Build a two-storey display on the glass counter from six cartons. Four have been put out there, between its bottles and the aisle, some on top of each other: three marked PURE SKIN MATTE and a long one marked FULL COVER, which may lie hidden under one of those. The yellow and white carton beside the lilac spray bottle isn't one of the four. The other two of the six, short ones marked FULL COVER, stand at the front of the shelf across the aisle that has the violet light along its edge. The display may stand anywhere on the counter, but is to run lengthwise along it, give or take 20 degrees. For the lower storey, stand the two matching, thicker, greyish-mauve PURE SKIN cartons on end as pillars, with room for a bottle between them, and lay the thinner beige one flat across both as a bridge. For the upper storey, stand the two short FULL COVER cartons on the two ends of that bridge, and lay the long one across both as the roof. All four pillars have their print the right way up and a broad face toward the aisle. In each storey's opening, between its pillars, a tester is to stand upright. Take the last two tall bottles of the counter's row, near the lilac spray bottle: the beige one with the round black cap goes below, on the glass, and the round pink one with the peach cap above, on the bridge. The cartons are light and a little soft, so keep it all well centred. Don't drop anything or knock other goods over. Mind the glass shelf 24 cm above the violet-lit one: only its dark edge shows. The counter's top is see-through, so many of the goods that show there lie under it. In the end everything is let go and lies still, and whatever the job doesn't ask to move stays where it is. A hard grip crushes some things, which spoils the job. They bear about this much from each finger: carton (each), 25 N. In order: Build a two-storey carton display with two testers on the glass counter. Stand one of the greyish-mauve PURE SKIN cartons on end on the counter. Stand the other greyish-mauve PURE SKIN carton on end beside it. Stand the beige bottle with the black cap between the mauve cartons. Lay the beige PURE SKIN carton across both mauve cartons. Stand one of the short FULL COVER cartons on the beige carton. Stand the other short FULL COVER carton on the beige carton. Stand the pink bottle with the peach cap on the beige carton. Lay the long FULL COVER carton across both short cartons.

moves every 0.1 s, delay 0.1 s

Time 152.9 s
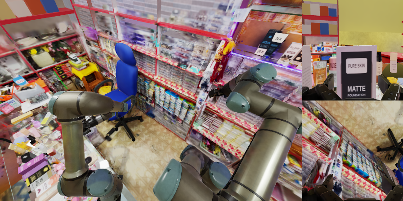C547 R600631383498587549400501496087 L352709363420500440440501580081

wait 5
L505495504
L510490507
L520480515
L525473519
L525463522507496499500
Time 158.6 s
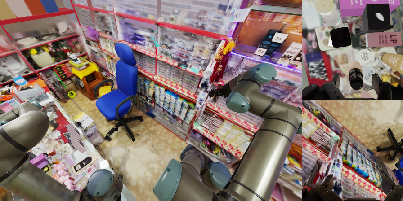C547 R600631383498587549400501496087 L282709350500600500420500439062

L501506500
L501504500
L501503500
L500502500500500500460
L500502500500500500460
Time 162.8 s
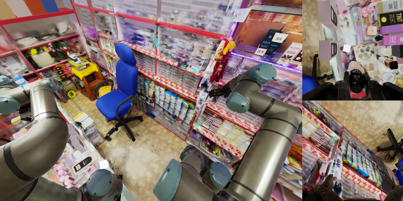C547 R600631383498587549400501496087 L344666357500600500421501439028

L584504479
L552505484
L523504492
L505503498
hold
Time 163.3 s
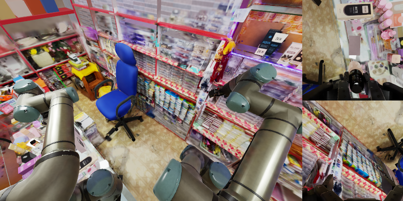C547 R600631383498587549400501496087 L362667352500600500421501439028

hold
hold
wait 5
L500506501
L500512501
L500516500
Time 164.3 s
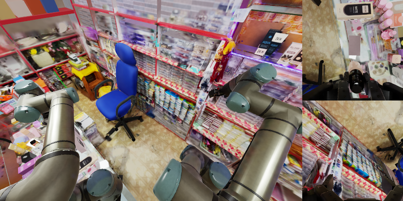C547 R600631383498587549400501496087 L362669352500600500420500439028

L500516500
L500516500
L500516500
L500516500
L500516500
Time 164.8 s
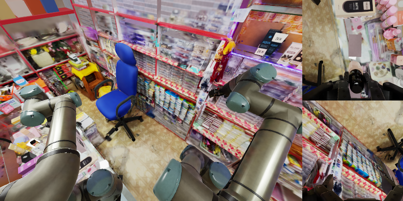C547 R600631383498587549400501496087 L362676352500600500420500439028

L500516500
L500516500
L500515500
L500516500
L500516500
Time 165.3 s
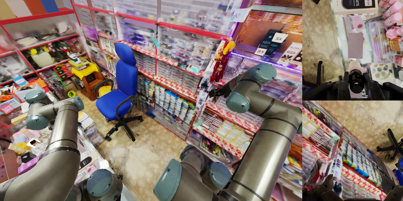C547 R600631383498587549400501496087 L362684352500600500420500439028

L500516500
L500516500
L500516500
L500516500
L500516500
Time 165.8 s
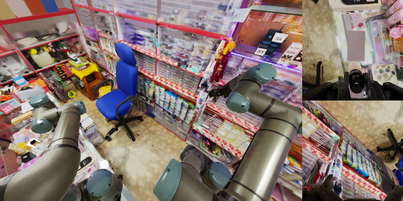C547 R600631383498587549400501496087 L362691352500600500420500439028

L500516500
L500516500
L500516500
L500516500
L500516500
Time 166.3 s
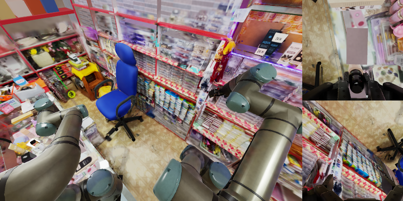C547 R600631383498587549400501496087 L362698352500600500420500439028

L500516500
L500516500
L500516500
L500516500
L501516500
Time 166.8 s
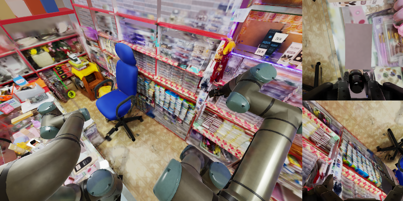C547 R600631383498587549400501496087 L362706352500600500420500439028

L501513500
L500510500
L500506500
L500505500
L500503500
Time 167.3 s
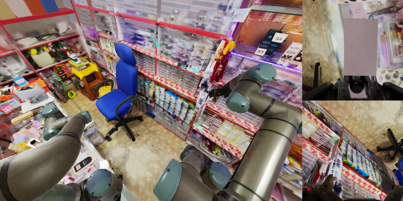C547 R600631383498587549400501496087 L362710352500600500420500439028

L500502500
L500501500500500500524
L500501500500500500524
L500500500500500500524
L500500500500500500517
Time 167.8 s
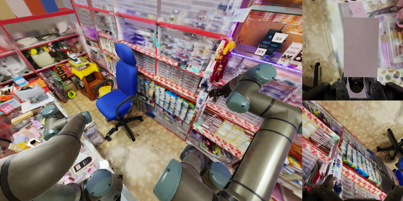C547 R600631383498587549400501496087 L362711352500600500420500439050

hold
hold
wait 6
L500492500
L500484500
L500468500
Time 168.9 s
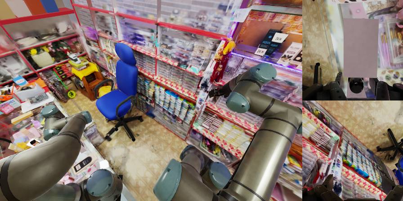C547 R600631383498587549400501496087 L362707352501600500420500439052

L500459500
L505451493500508501500
L509451486500516500500
L516453477500522500500
L519456474500522500500
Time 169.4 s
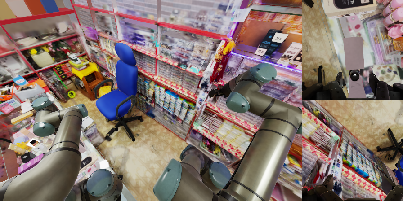C547 R600631383498587549400501496087 L366687346501600499410500456052

L523460469500522500500
L523462469501522500500
L524464466501522500527
L525465466501522500527
L516478478500514500527
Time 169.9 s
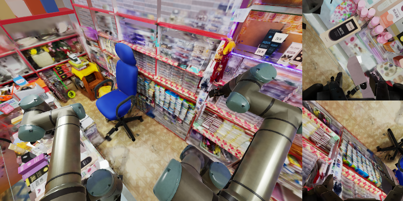C547 R600631383498587549400501496087 L376672332500600500401500486065

L506490492500506500514
hold
hold
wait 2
L501502499500502500500
L504509495500507500500
